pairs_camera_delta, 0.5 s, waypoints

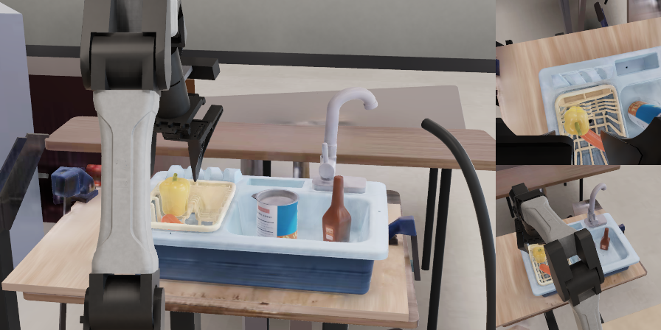R -118 10 1190, 13 77 62, 94 10 -33, 74. Camera 540, 0 -94 -34

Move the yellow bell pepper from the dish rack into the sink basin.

position x=+2 y=+16 z=+16 rotation rx=+1.7 ry=+0.0 rz=+0.1
